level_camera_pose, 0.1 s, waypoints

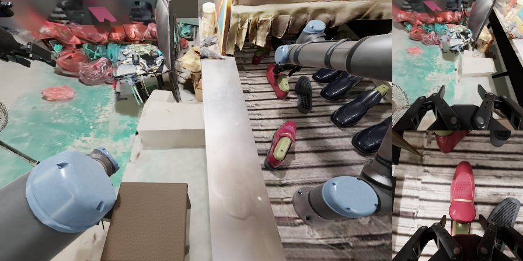R 504 670 826, -2 98 18, 100 0 10, 87. L -534 338 502, 1 88 47, 100 0 -3, 87. Camera 752, -2 83 55, 100 2 0
R626667456498598518600500510087 L366584375501588547600500497087

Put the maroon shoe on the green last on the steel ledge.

R626677458498598518600500510087
